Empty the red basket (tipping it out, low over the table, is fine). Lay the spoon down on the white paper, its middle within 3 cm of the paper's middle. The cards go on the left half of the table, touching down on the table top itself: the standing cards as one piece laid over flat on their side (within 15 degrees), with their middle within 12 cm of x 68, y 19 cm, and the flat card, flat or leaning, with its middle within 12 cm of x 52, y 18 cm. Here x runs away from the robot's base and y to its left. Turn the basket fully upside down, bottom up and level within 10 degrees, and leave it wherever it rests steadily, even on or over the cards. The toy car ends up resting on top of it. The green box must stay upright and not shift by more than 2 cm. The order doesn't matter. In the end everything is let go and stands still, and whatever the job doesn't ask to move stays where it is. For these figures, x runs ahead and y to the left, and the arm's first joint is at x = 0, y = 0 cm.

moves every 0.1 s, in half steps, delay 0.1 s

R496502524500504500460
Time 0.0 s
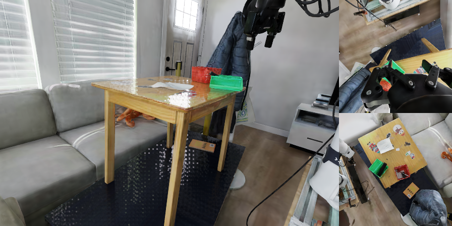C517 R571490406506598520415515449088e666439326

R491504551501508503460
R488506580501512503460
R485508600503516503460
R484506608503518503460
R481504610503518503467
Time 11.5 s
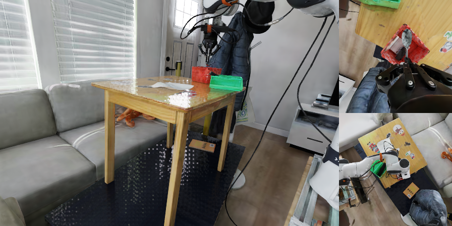C517 R554504521501600505401500513007e611444412

R484502480500492500494
R469506461498484499494
R454510439496476498494
R449516422495470496494
R449516411495468496494
R470510428498478495494
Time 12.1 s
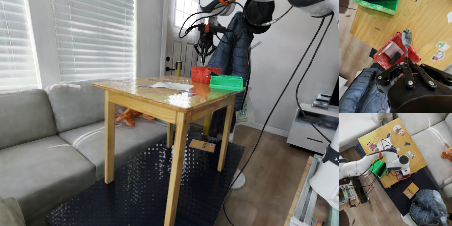C517 R545505515500600502400500501007e610444411

R475506426498478495494
R474506424498474495494
R467510414498470495494
R475508426498476495494
R474510424498476495494
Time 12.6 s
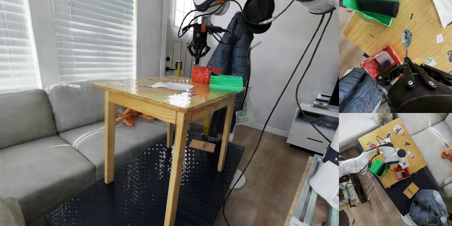C517 R535507503500600499401500483007e608442408

R473510421499472493494
R467512414499470493494
R477508427501476494494
R477508427501474494494
R475508426501472494494
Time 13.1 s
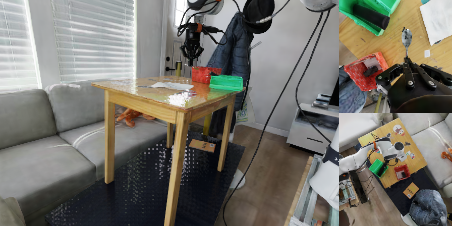C517 R526509490501600496406500467007e606441405

R471510420499470493494
R479510432501476494494
R477510431501474494494
R476510429501472494494
R470512422501470492494
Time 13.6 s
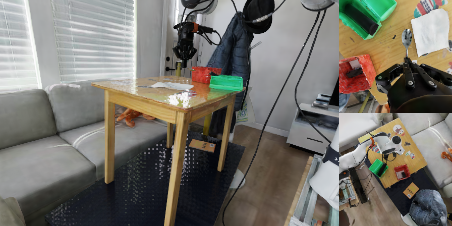C517 R517511478503600493413499451007e604440402

R479510437503476493494
R475512437503474493494
R475514437503472493494
R468516432501468492494
R475516446503474493494
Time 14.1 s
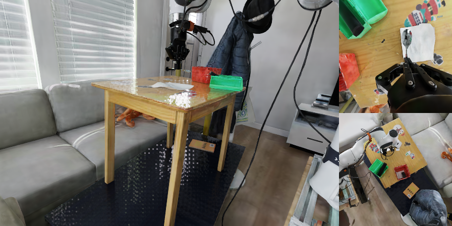C517 R508513465505599490423497436007e601440400

R472526449503472493494
R470532453503470493494
R472536453503470493494
R479546467505478493494
R488548482507488494494
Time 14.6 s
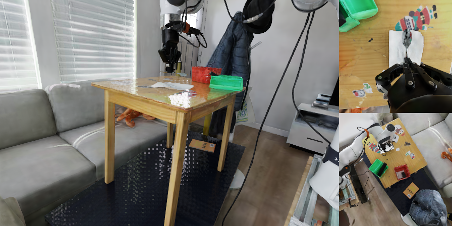C517 R501516453508599488436496424007e598442399

R496548494509494495494
R499544502510496496494
R498538504510498498494
R498528504512498498494
R499526506512498498494
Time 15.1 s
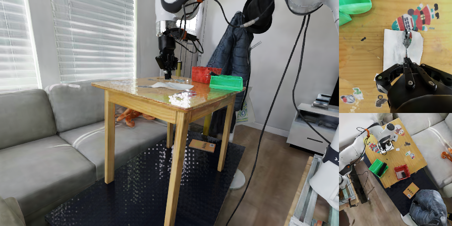C517 R499523450511598486438496422007e595443399

R501526507512498498494
R501528507512498498494
R501530507511498500494
R501526507511498500494
R503524508511498500494
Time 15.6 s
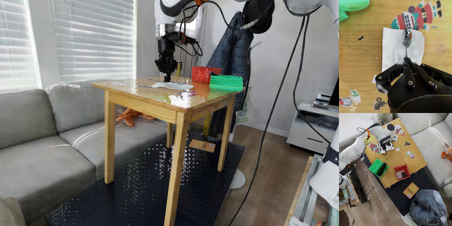C517 R499526450511598486438496421007e595444400

R505518509512498498526
R505514509512498498526
R505512509512498498524
R505512509512500498515
R505512509512500498506
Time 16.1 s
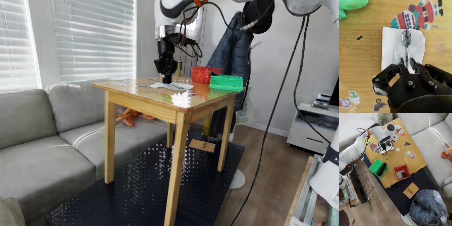C517 R499527450511599487439496421030e595444400

R504510506511500500500
R505508504509500499500
R505506504509500499500
R505504504509500499500
R505502504509500499500
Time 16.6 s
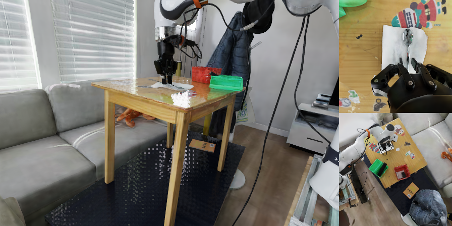C517 R498528450511599488439497421033e595444400

R506502502509500499500
R506502502509500499500
R506502502509500499500
R507504503507500499500
R507504503507500499500
R508502501507502499500
R507500503507502499500
R507498503507502499500
R507498503507502499500
R508498501507502499500
R506498501506502501500
R506498501504502500500
R508498501
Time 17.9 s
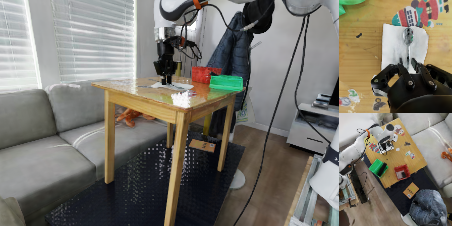C517 R498529451511599489440498420033e595444400

R508498501
R508498501
R508474501507496505500
R508452501506488511500
R512420503506476522500
R516396503505468530500
R538400514502464536500
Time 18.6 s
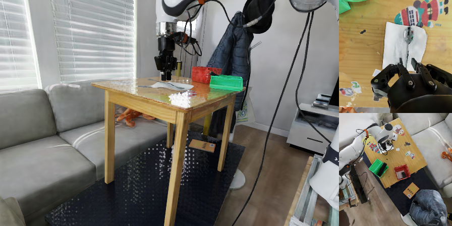C517 R497522452505600493445497416033e598441397

R555412524501462538500
R572444535500464535500
R580472541499466532500
R573490538499470528500
R570496539499470528500
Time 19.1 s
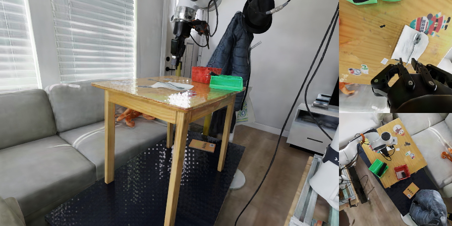C517 R507508460485599494467489406033e611432390

R568494540501470529500
R564490538501472529500
R567488542503472529500
R566484544503472529500
R563484542503474529500
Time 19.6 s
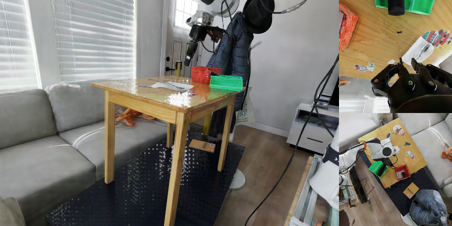C517 R520507470471595490486485402033e618429387

R562484544503472529500
R561484546503470529500
R556484541501472529500
R559482540499470528500
R561480541498468530500
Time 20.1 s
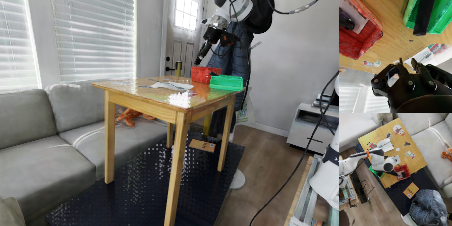C517 R534506481458590487504487401033e623428388

R554480541498470530500
R551478548497468532500
R549478554499466532500
R541478557497468532500
R543480562497468532500
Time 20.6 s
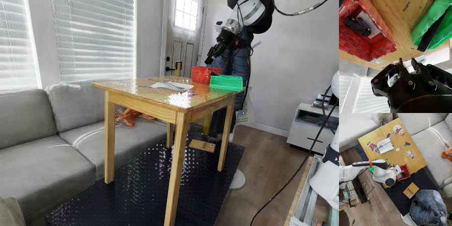C517 R549504488448583480523491403033e626429392

R546478565498466534500
R542478564498468534500
R545478567498468534500
R546478570498466534500
R545478567498468534500
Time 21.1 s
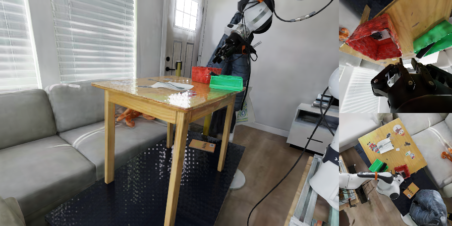C517 R561502498440574471540496409033e629434403

R525480554497476527500
R521486548499474528500
R515490541499472528500
R516490539501472529500
R513492536500476526500
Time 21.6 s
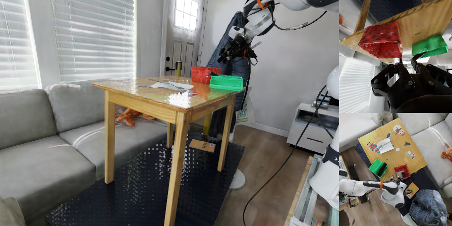C517 R569502505436567462553502415033e633442415

R502496527500480526500
R491500516499482523500
R486500507499482523500
R483500504500482522500
R484500502500484522500
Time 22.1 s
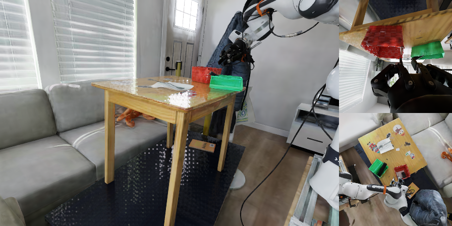C517 R570504508434561455561508421033e634449422

R487500501500484522500
R490496502498486519500
R494492504497490516500
R495488507498494514500
R495484507499494513500
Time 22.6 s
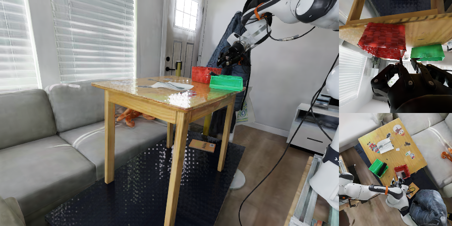C517 R569507507434558452565511425033e634451425

R496484505497496512500
R496484505497496512500
R496484505497496512500
R496484505497496512500
R494484504497496512500
R495486502497496512500
R495486502497496512500
R497486503497496512500
R497486503497496512500
R497486503497496512500
R495486502497496512500
R495486502497496512500
R498490506499496508500
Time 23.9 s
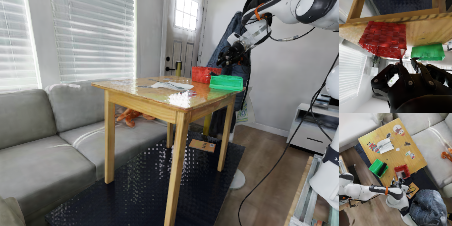C517 R569506507434557451565512425033e634452425

R498490506499496508500
R497490503499496506500
R497492503499496506500
R498492504499498506500
R498492504499498506500
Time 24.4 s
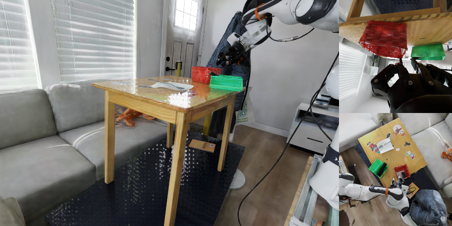C517 R569506507433556451565513425033e634453426

R498492504499498506500
R498492504499498506500
R497492503499496506500
R499494502498498506500
R499496502
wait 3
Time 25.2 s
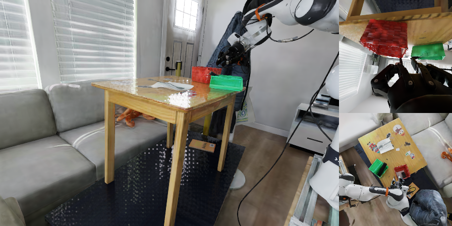C517 R569505508432554450565513426033e635453427

hold
hold
hold
hold
hold
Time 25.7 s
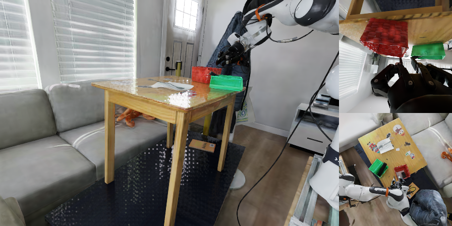C517 R568505508432554450566514426033e635454427

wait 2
R492518499
R483536499
R477550497
R473560497503500499500
R473556497
R476548494
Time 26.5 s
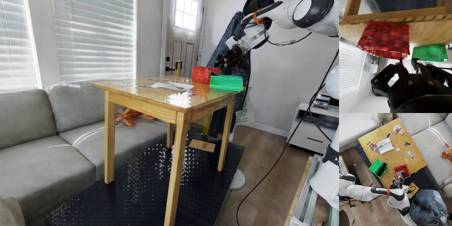C517 R566510507432552448566513426033e635456428

R483534495506500496500
R489524495506500496500
R493518497506502496468
R494518499506502496468
R496518500506502496471
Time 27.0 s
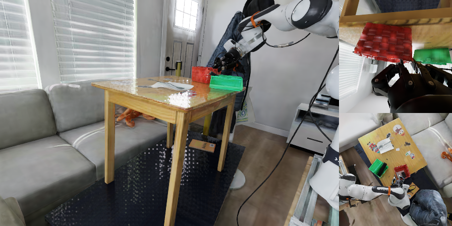C517 R564513507432551447567513427025e634456429

R496516498506502496481
R496516500506502496489
R496516500506502496489
R496516500506502496489
R496516500506502496490
R496516500506502496490
R496516498506502496490
R496516498506502496490
R496498498504502495490
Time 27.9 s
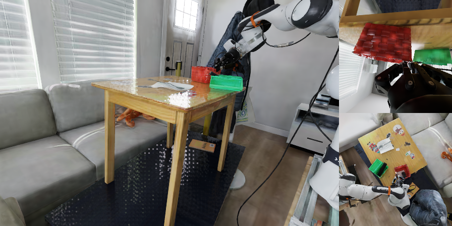C517 R564513507432552448566514426011e634456429

R499480497
R499452497
R502426496
R504432495
R505444493
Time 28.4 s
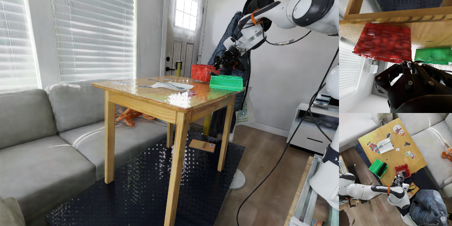C517 R563510507432554450566516426011e633454427

R507462490
R505474489494498498490
R505480489493498497490
R505480489493498497490
R505480489493498497490
R505480489493498497490
R506480492493498497490
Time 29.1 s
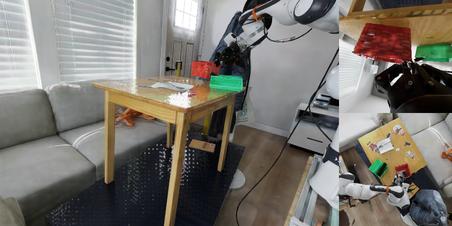C517 R563506507432555451566516426011e633453426

R504482495
R503488499
R503494499
R503496499
R503496499
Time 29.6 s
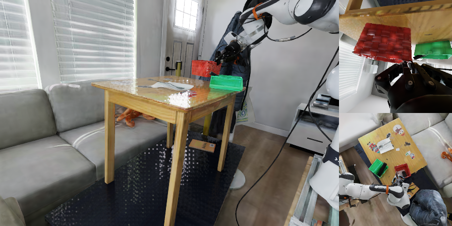C517 R563504506433554450566514426011e633453426

R502496501
R502496501
hold
hold
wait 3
R501504503
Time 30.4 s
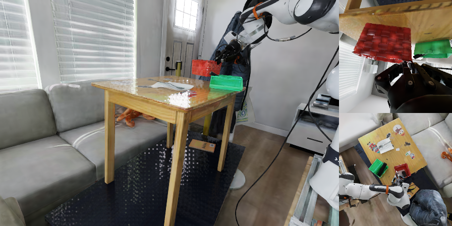C517 R563503506433554449566514426011e633453426

R501504503
hold
hold
hold
hold
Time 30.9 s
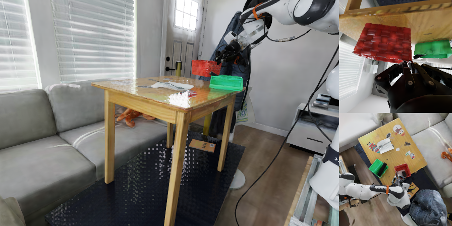C517 R563504507433554449566513426011e633454427

hold
R479490498505500493490
R458480497510500487490
R433470493518500479490
R417462491524502473490
R413458489530504471490
R417456480530504471490
